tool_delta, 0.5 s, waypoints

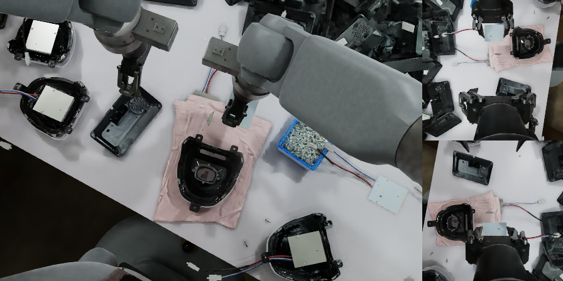R 45 847 257, -13 99 5, 35 0 94, 69. L -119 788 310, 7 100 2, -36 5 -93, 101. Camera 950, 0 98 21, 100 0 0

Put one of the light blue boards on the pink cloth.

R503500541500499500460 L500500500500500500501
